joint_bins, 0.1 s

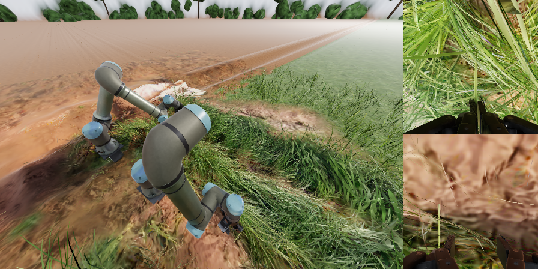R joints -2 -57 127 -167 -92 -77, 107 -779 95, -3 -11 -99, 26 96 -12, 55. L joints 50 -55 107 -175 -62 -55, 703 27 259, 67 5 -74, -32 92 -23, 4. Camera -82 -706 969, 58 39 -71, 55 -83 0

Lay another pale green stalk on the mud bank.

128 128 128 128 128 128 160 135 131 122 140 127 138 0
